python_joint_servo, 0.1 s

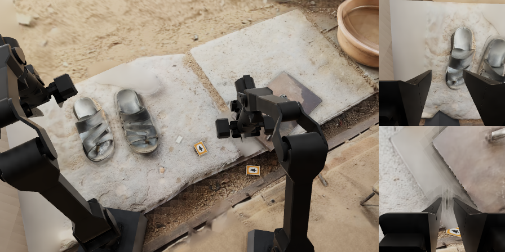R joints 16 130 79 -39 0 4, 374 -117 15, 0 0 -100, 22 -98 0, 17. L joints 37 108 87 -63 0 -1, 301 449 191, 9 5 -99, 61 -79 1, 50. Camera -27 6 905, 42 6 -91, 14 -99 0
right.servo_j([0.282, 2.274, 1.376, -0.673, 0.003, 0.062])
right.gripper.move(0.017)
left.servo_j([0.642, 1.880, 1.521, -1.107, 0.007, -0.015])
left.gripper.move(0.050)

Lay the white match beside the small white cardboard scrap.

right.servo_j([0.281, 2.283, 1.373, -0.660, 0.003, 0.056])
right.gripper.move(0.013)
